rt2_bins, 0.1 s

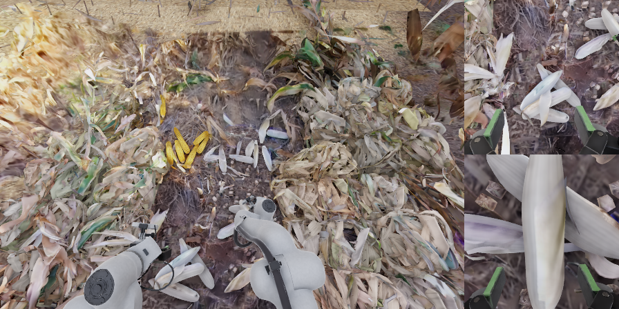R 642 -104 262, 17 16 -97, 63 -78 -2, 91. L 346 296 682, 47 2 -88, 0 -100 -2, 90. Camera 146 -10 1547, 61 4 -79, 6 -100 0

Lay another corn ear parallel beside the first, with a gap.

0 128 128 125 127 129 128 0 128 128 128 128 128 128 0
